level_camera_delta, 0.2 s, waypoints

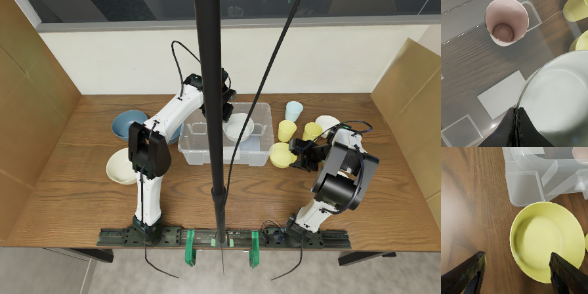R 267 763 462, -59 75 29, 22 -19 96, 54. L 7 671 587, 36 90 24, 83 -19 -53, 4. Camera 882, -2 83 56, 100 2 0

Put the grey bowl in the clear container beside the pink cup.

R485520500497497503480 L517539508497500502496
